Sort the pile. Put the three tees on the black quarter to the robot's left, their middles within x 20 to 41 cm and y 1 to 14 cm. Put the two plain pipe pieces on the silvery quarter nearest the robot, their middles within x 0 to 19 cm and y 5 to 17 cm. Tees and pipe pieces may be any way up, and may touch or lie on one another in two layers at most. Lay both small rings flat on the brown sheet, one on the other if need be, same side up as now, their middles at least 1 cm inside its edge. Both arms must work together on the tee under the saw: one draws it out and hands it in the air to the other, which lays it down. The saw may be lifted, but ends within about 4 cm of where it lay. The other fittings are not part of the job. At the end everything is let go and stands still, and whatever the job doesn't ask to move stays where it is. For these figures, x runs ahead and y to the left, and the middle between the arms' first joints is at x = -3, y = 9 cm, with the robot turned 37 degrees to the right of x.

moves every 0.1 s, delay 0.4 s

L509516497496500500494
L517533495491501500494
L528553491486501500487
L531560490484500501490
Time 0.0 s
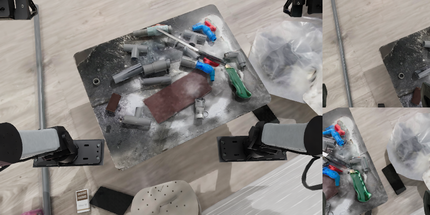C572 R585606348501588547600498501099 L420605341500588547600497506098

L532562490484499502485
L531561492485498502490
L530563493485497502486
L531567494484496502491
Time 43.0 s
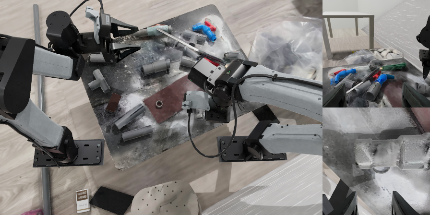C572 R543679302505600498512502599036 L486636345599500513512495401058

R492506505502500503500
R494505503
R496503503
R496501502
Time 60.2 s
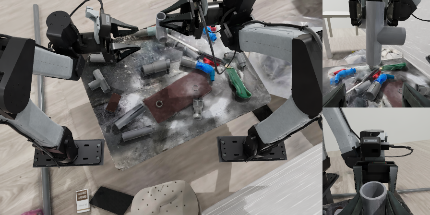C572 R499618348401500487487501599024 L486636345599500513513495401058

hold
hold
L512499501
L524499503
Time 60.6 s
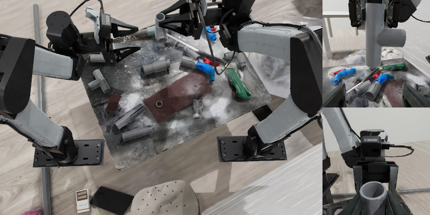C572 R499618348401500487487500599024 L486636345599500513513495401058

L534498506500500500496
L539497509
L536497512501498500495
L533497512500497500500
L521498510500496501500
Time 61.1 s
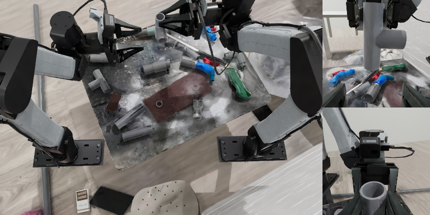C572 R499618348401500487487500599024 L492636345599500511511494401058

L510498508500497501500
L503499507501497500500
L502497505
L501496504
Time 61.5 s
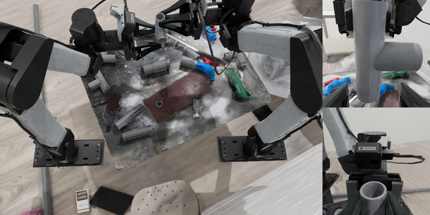C572 R499618348401500487487500599024 L503636346599500510510494401053

L501496503
L501496503
L501497502
L501498501
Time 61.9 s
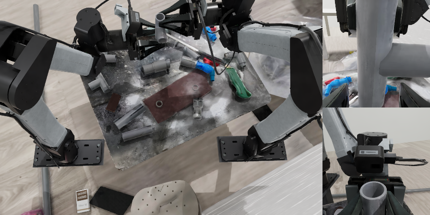C572 R499618348401500487487500599024 L503637347599501513513493401053

hold
hold
L500499500500500500460
L500499500500500500460
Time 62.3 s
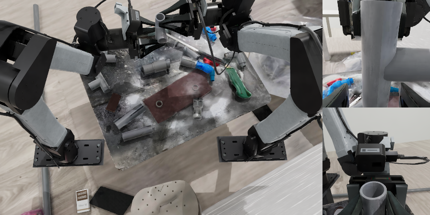C572 R499619348401500487487501599024 L503636348599501513513494401053

L500499500500500500465
L500499500499500500477
L500499500499500500477
L500499500499500500477
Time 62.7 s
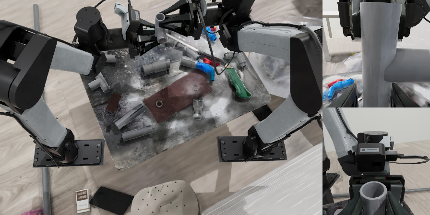C572 R499619349401500488488500599024 L503636348599501513513496401024

R500500499500499500533 L500499501
R500499499500499500533 L500499500
R500500499500499500527 L500500500
hold
R518500503 L485501498499500504490
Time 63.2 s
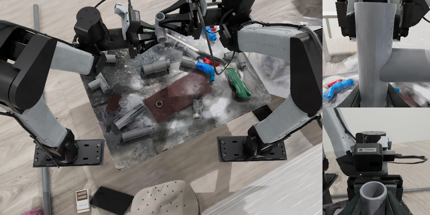C572 R499619348401500488488500599029 L503636348599501513513496401024

R535500505500501499500 L472502496499501507490
R558500506500509493500 L455507491499505520490
R573499505501516488500 L445515485498511532490
R571493496501524479500 L451527479496518543490
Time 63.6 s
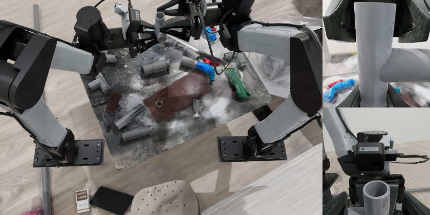C572 R499619348401500486486500599056 L503636348599501513513494401024

R570495491500532472500 L452542471492523553490
R573503487493541465500 L447550464491526562490
R575507485489547460500 L440554460493528571490
R568509484483546460500 L434557454495531578490
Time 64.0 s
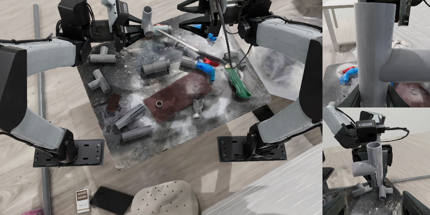C572 R515619354400506498498500600056 L492634353597517516516502401024

R560515489478544464500 L428557448496534582490
R560520494473544468505 L426556445497535583490
R563517494471546471505 L428552446498534580490
R555510494476539478500 L436553453499528567490
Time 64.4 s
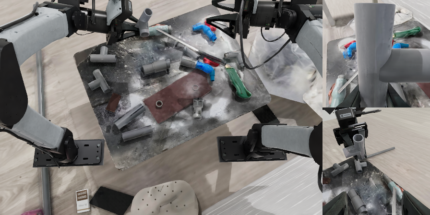C572 R535615352414535538539496592056 L486641355586550511509506401024

R546505493481533483500 L443553468502521555490
R531505493487522490500 L457553480502513536490
R519504494492514494500 L471550489501507522490
R512501496496509497500 L484545497500504511490
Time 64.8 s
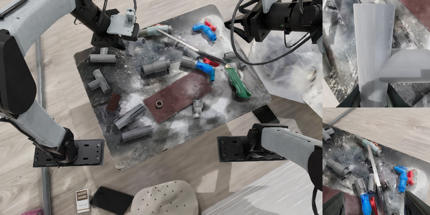C572 R550620353448567553571499571060 L472654345530595498476506403024

R507497499499506498500 L493542499500503505490
R505495500500504499500 L498539497499502502490
R504494501501503499500 L499535495
R503493501 L500524495
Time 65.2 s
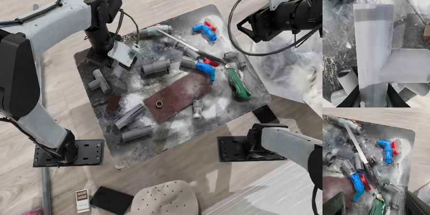C572 R557623352463577552581500559060 L461668341501600499466499406023

R502494501 L500514493497502500490
R501496500 L500508492497502500490
R500498500 L499507489496502501490
L498507487495502501490
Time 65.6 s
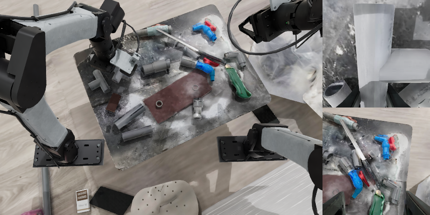C572 R558622352465578552583500556060 L461678343499600501466500406023

L497508486494502501490
L498507487495501501490
L499505490495501501490
L500503492496501500520
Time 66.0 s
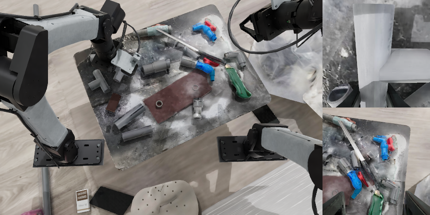C572 R558622352465578553583499556060 L461679344500600502466502406023

L500502495497500500520
L500500498499500499518
hold
hold
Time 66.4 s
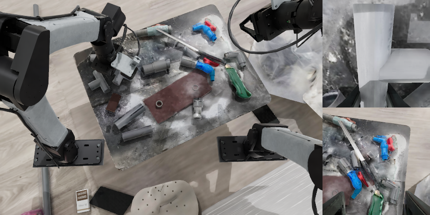C572 R558622352465578553583499556060 L461680341498600499464498407025

hold
hold
hold
hold
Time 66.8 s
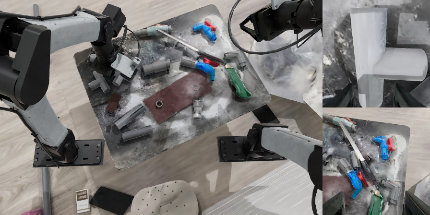C572 R558621352465577553583499556060 L461680340499600498464497407042

hold
L500481501
L501462501
L494439498500492498500
L489421497502484497500
L474428486500468494507
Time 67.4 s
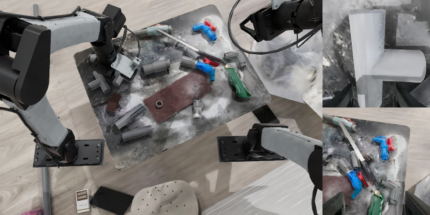C572 R558621352465577553583499556060 L461680340499600497464496407042

L462443476497455493507
L456457470496447491508
L457462469496444491505
L460463470499444490507
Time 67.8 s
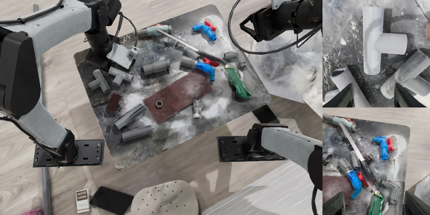C572 R558621352465577553583499556060 L459661341503600500474501403045

L462463472500444490505
L469468476501451491505
L475474480501458492500
L487484488501473494500
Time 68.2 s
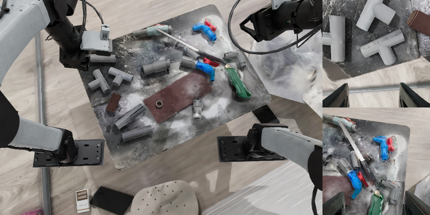C572 R558621352465577553583499556060 L444648333511599503528500404055

L495491494501484497500
L500494499501492498500
L500496501501495499500
L500496502502497499500
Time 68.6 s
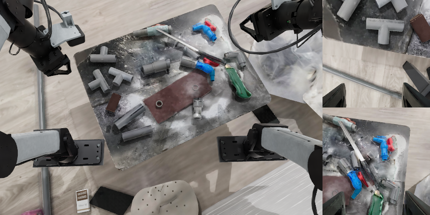C572 R558621352465577553583499556060 L434640326515598510566498425059

L500495503503497500500
L499496503503498500500
L499496503502498500500
L499497502
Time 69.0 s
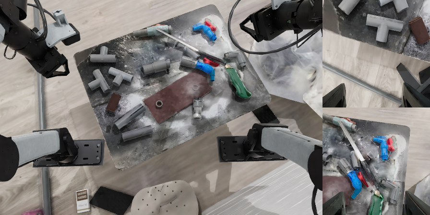C572 R558621352465577553583499556060 L435640325516598510569496428059

L499497502
L499498502
L499498502
L500498501
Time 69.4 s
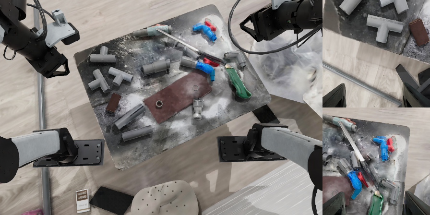C572 R558621352465577553583499556060 L435639325516598511571496430059

hold
hold
hold
hold
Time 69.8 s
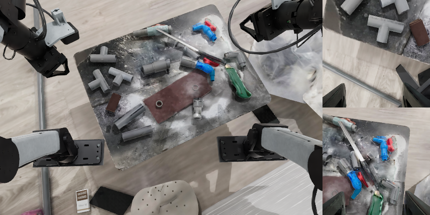C572 R558621352465577553583499556060 L435639326516598511571497430059

hold
hold
hold
hold
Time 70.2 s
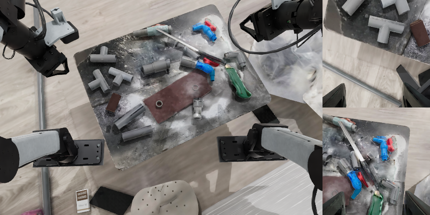C572 R558621352465577553583499556060 L434639326516598512571497430059

hold
hold
hold
hold
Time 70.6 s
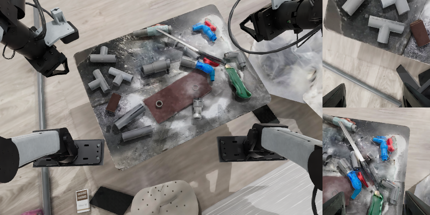C572 R558621352465577553583499556060 L434639326516598512571497430059

hold
hold
hold
hold
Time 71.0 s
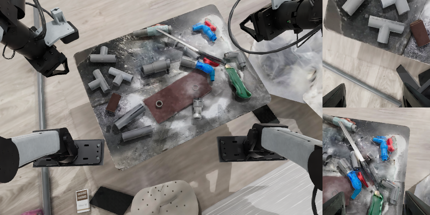C572 R558621352465577553583499556060 L434639326516598512571497430059

done
